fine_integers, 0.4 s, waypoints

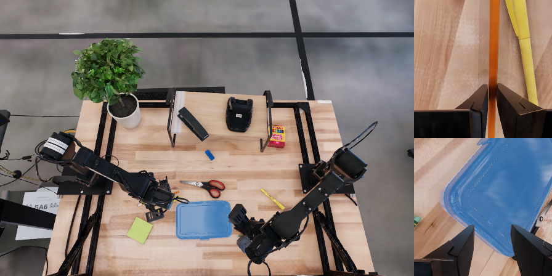R -189 -95 95, 23 58 -79, 59 56 58, 30. L -86 212 37, 4 -3 -100, -95 -31 -3, 6. Camera -291 14 1051, 42 -1 -91, -1 -100 1
-18917,-9526,9503,10475,27703,10257,2998,-8564,21244,3665,-25393,18453,-850,595

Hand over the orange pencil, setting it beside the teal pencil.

-17418,-5183,12345,3949,27566,14353,3024,-8550,16825,6693,-21764,22118,-4548,0
